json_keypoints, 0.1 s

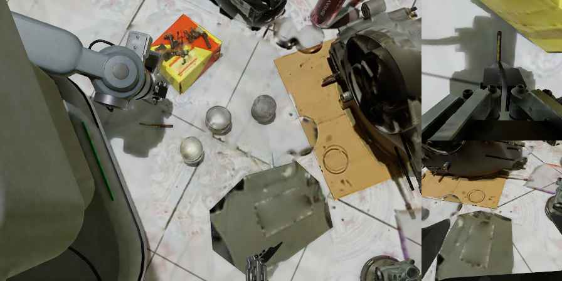R 299 -316 241, 78 23 -58, 26 -97 -4, 101. L 185 138 12, 16 9 -98, 78 -62 7, 3. Camera 193 -166 1018, 6 15 -99, 92 -40 0
{"right": {"points": [204.6, -344.3, 310.0, 282.9, -257.8, 243.2, 314.1, -375.0, 238.2]}, "left": {"points": [166.6, 127.2, 129.8, 194.6, 131.0, 12.6, 176.3, 145.6, 11.1]}}

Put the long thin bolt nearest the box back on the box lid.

{"left": {"points": [166.7, 127.2, 129.9, 193.3, 131.8, 12.5, 177.7, 144.3, 11.2]}}
